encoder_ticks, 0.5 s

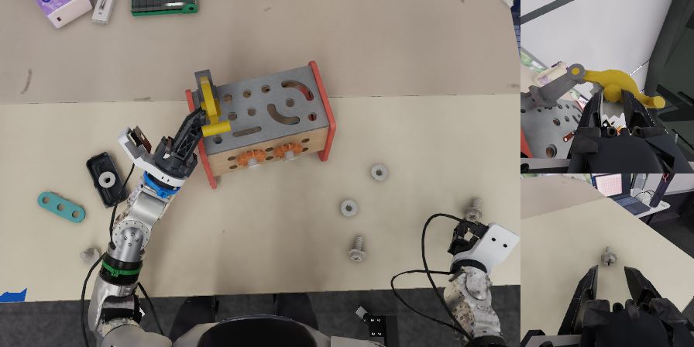R joints 44 -76 -10 -8 89 -10 -21, 204 -423 47, 72 -44 -53, -52 -85 0, 38. L joints -24 29 -6 -17 -101 13 -6, 352 72 262, 71 -54 45, -60 -15 79, 26. Camera 103 -6 847, 26 -1 -97, -2 -100 1
2552,1179,1939,1953,3064,1935,1813,38,1769,2379,1984,1855,898,2199,1975,26

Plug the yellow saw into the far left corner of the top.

2552,1179,1939,1953,3064,1935,1813,39,1776,2352,2015,1865,919,2237,1971,0
